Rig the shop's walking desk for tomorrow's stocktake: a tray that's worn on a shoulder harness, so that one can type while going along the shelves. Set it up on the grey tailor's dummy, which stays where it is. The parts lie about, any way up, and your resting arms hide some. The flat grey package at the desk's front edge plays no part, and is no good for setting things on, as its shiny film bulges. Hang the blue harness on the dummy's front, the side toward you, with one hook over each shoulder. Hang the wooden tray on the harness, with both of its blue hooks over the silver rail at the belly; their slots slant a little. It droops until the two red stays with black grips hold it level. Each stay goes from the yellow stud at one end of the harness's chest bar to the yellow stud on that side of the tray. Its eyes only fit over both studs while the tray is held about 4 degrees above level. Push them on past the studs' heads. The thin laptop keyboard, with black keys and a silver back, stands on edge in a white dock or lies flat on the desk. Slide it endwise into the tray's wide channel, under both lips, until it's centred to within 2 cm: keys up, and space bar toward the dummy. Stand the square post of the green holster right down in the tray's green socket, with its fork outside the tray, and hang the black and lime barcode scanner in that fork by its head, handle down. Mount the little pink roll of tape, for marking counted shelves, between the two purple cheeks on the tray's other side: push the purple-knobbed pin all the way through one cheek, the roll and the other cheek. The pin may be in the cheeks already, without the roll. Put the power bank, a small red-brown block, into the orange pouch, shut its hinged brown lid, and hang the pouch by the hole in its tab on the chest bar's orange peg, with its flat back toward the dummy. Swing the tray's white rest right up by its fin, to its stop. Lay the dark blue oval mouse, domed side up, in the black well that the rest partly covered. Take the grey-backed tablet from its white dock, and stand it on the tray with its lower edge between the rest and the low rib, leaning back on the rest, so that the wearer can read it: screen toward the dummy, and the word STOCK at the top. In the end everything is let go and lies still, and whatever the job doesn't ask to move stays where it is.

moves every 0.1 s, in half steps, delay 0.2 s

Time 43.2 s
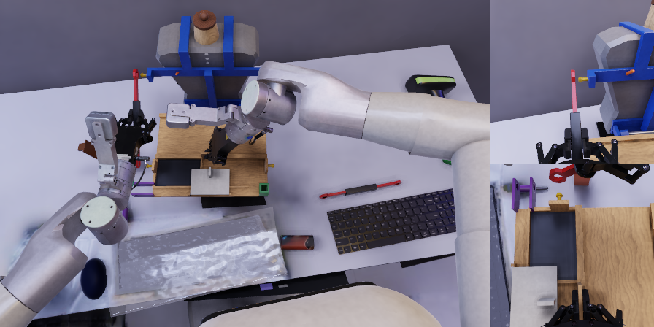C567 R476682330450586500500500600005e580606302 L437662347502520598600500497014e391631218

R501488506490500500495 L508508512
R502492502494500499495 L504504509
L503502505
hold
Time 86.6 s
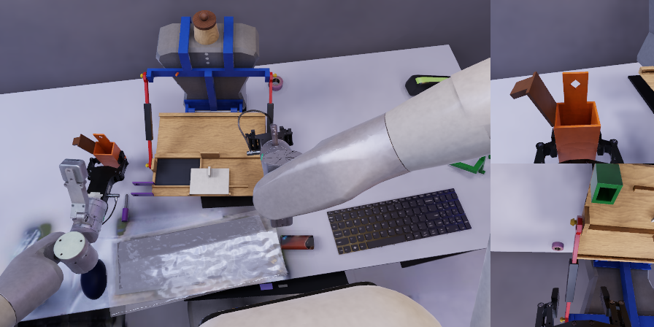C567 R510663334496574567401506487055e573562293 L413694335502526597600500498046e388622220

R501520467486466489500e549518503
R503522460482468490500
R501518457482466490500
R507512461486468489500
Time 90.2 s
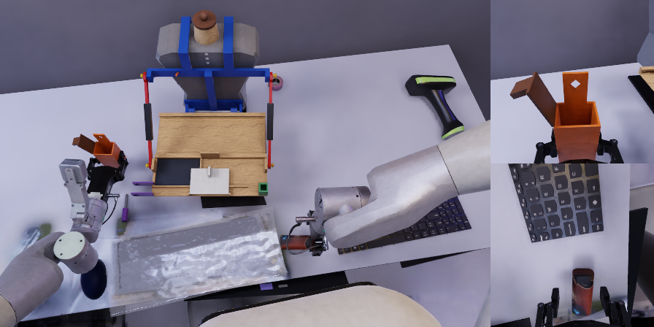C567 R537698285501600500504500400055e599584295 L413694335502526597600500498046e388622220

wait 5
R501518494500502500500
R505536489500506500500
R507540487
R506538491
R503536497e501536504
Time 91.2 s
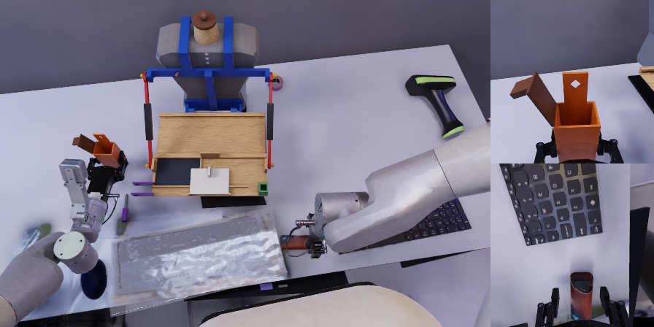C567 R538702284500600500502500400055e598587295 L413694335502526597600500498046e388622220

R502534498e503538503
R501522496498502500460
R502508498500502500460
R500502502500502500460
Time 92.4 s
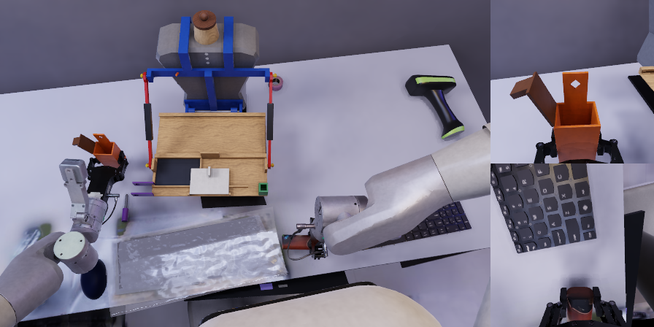C567 R538703282501600499501499400034e600590295 L413694335502526597600500498046e388622220

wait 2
R492490498496506501490 L500490492503504503490
R487480495492514500490 L501478484507506506490
R476468497485522501490 L504460474512510511490
R468460495480528500490 L507448467515514514490
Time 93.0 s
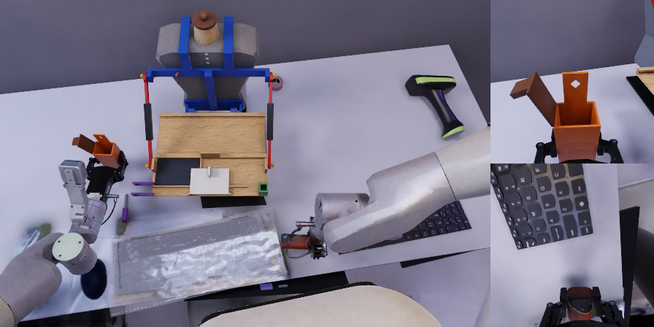C567 R537700281500600497498497400034e600589295 L413692335504524597600501496046e388621218

R467460499484526500490e479466504 L508442463517514516490
R469466499487522501490e477462503 L513442462517514516490
R478472499488518499490 L514446466515514514490
R478474499488518499490 L522452464512514511490
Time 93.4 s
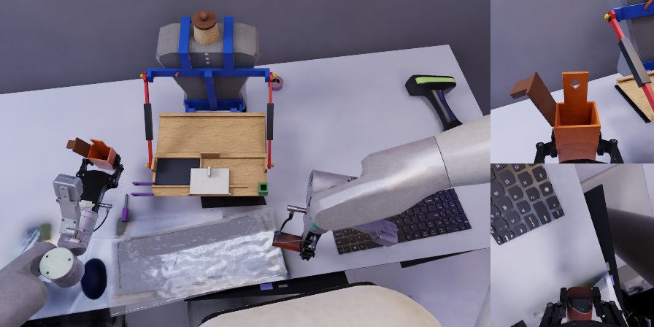C567 R532693278498598482479482404034e599585295 L415681328512513598598514486046e386617211

R476474497485520501490 L535454463512516511490
R476474499485520501490 L541454462512516511490
R485482501492512500490e485478501 L524472477507508508490
R485482501492510500490e484476500 L535482481505508505490
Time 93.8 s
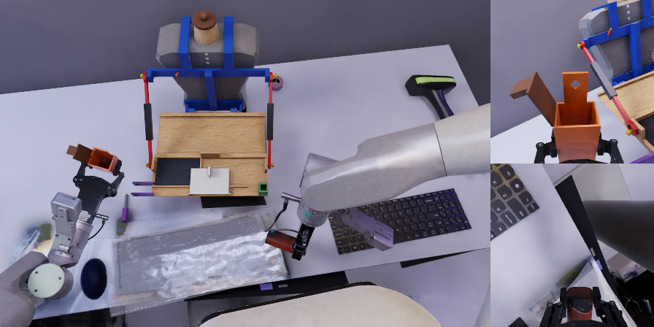C567 R527687276495596472465472411034e596581295 L421670321523505597594525477046e385613205

R482478496488516499490 L556482478507514508490
R478476499488520499490 L565482473507516508490
R485484501492512498490 L541490480503508505490
R485484501492512500490 L546496486501508504490
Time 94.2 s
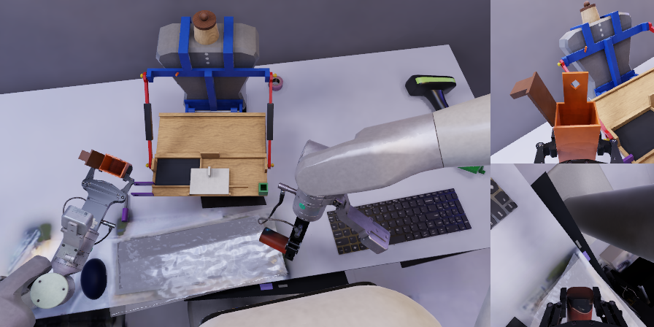C567 R523683275491593464456463418034e594578295 L431665316531502595590532470046e385611202

R482478496485516501490 L563500485503512507490
R480476498485518501490 L575500484505516505490
R485484501490512498490 L554502487503512503490
R485484501490512498490 L554504489503510503490
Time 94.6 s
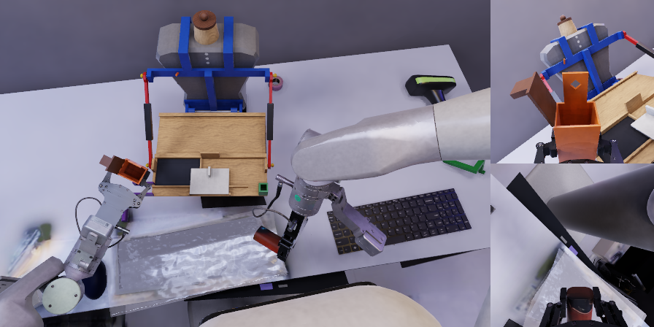C567 R519678274486589456448456427034e593576295 L442664313538500592586537465046e385611202

R482478498486516499490 L566504488505512505490e503524513
R482474500485518501490 L579504485505516503490e505528515
R487482501490512500490 L554504489502510500490
R487482501490512500490 L553504491502510502490
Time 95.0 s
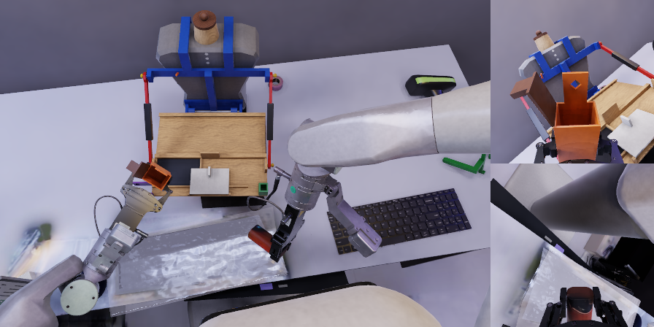C567 R515674272481584450440450438034e592574295 L454663311546498589581542459046e385614205

R482478498485516501490e504504501 L566500490505514505490
R480474500484518500490e504506501 L579500487507516504490
R485482501488512499490 L556502490504510501490
R485484501490510500490 L556504488504510501490
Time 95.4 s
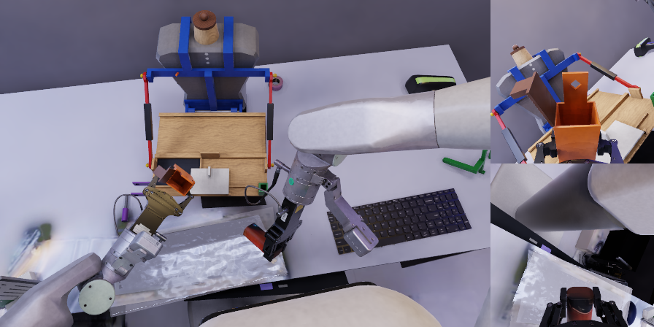C567 R512669272476579444434444450034e592573294 L466664309554497584575546454046e386618209

R482478500486514499490 L566504488505512505490
R479474502484518500490e506506501 L577504486505516505490
R487482503490512500490e512514501 L556500488504512501490
R482474500484516500490 L524502493
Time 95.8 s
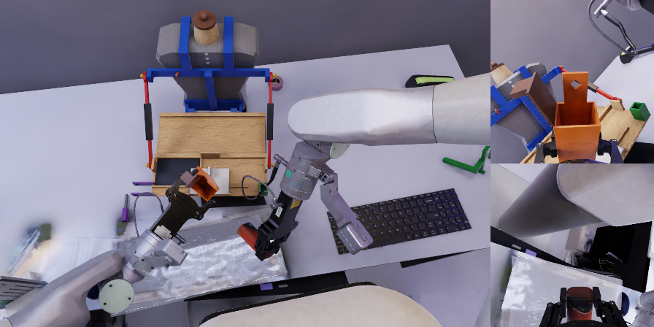C567 R508664271470573438430439463034e591573294 L478664307560495580570551450046e387622214

R470460497473524500490 L505504497
R469458503472526498490 L502504498
R468458505472526498490e506508499 L502504498
R470458508474526498490e514516501 L502504498
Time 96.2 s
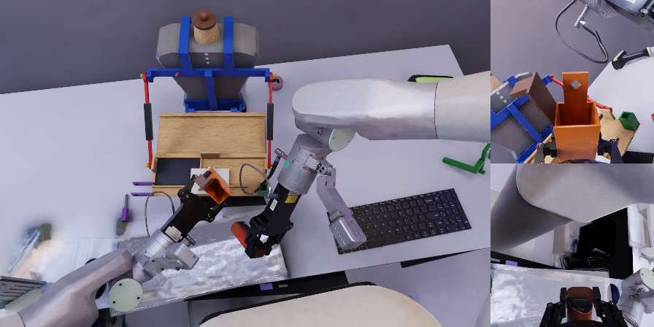C567 R503657270460562433426435484034e592573294 L483664306563494577568552448046e388624216

R468454507471526500490 L502504498
R469458512471526500490
R471460518472524498490e510514502
R476466527474524496490e516526503
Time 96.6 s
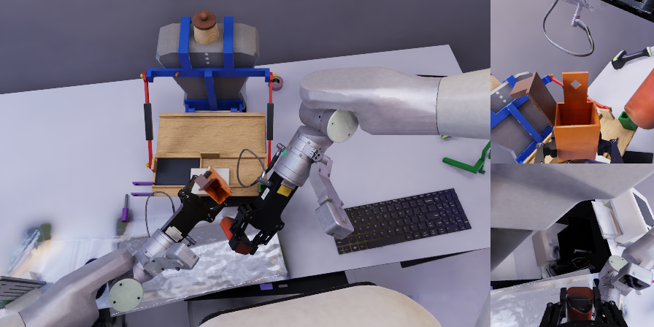C567 R496647271447547430425435513034e593574294 L483664306563494577568551448046e388624216

R476472534476522499490
R483482529482516498490
R488494526488512497490e518532504
R491496523490510498490e524542503
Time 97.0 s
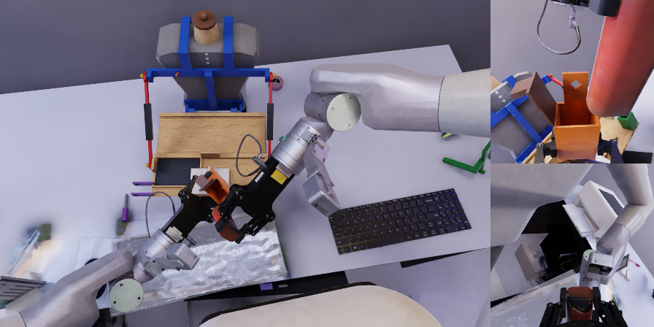C567 R491639276436535431428441536034e594576294 L483664306563494577568551448046e388624216

R491494523489512502490
R494498519492510500490
R496496518494508501490
R496498518494506499490e510522500
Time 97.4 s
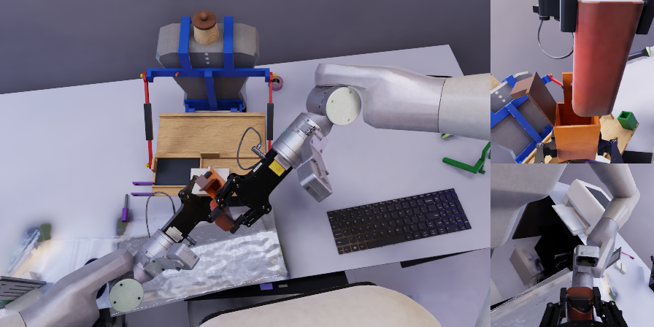C567 R489638280432531434430445545034e597581295 L483664306563494577568551448046e388624216

R496500518494506499490e510524500
R494496517494508501490
R498500510
R499500504
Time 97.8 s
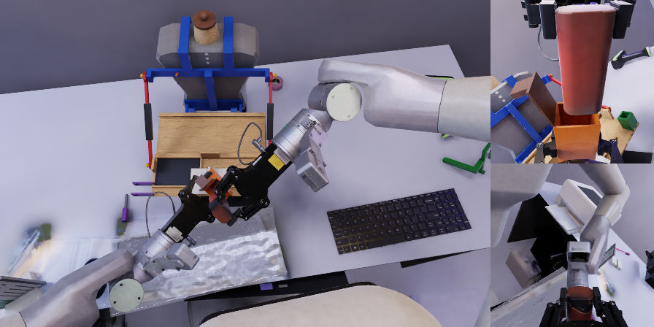C567 R488638283429529436432447551034e598583295 L483664306563494577568551448046e388624216

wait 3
R501502504
R501502506500498502490
R502504511497498503490
R501506513497498503490
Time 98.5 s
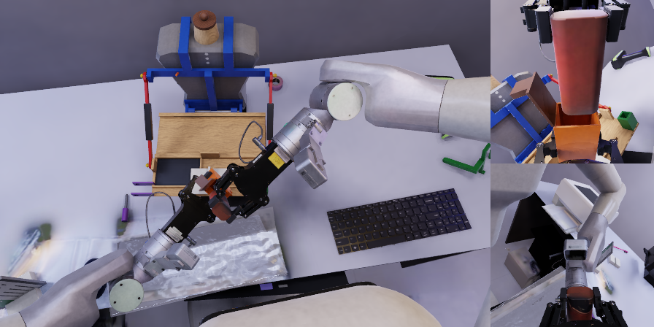C567 R488638284428528436433447552034e598584295 L483664306563494577568551448046e388624216

R503506507
R501506506e503522503
R502506509497498503490e501528504
R501506513
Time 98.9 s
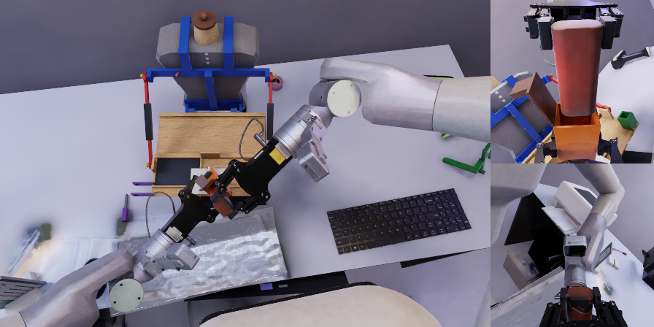C567 R488639286429526435433447552034e597586296 L483664306563494577568551448046e388624216

R500510510
R496510507
R497512505
R497512505e499524504
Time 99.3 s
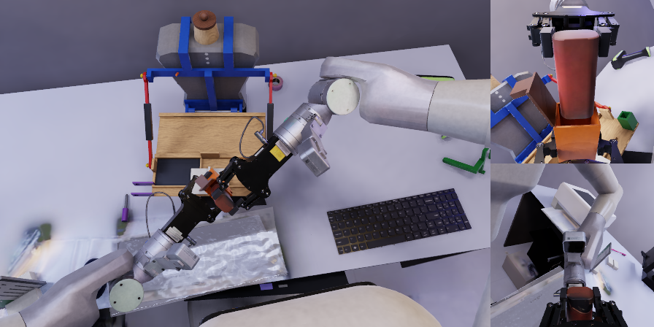C567 R489640288429525434434446552034e597590296 L483664306563494577568551448046e388624216

R497512505e500528502
R496510507
R498512508
R496512507
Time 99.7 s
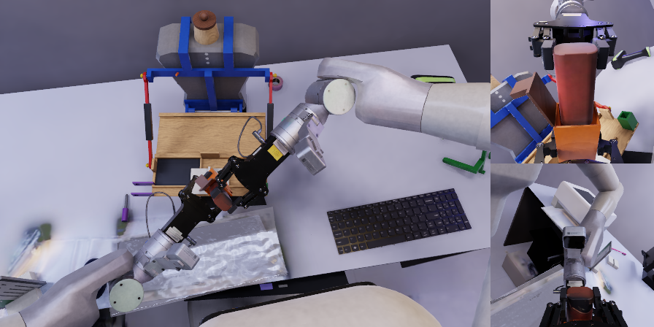C567 R488642290429524434434446552034e597593297 L483664306563494577568551448046e388624216

R497512505
R497512505e498522502
R497512505e498526502
R496510507
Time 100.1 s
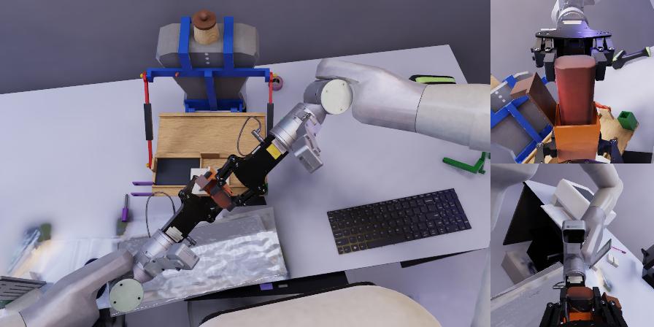C567 R487644291429525434434446552034e595595298 L483664306563494577568551448046e388624216

R498512508
R496512507
R497510505
R497510505
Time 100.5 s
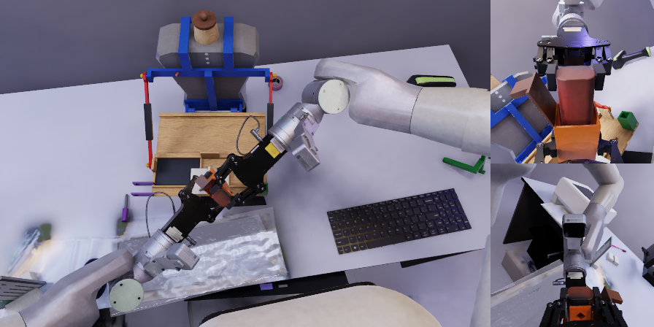C567 R487647293429525434434446552034e595598298 L483664306563494577568551448046e388624216

R497512505e496526501
R495512505e498528500
R497506503
hold
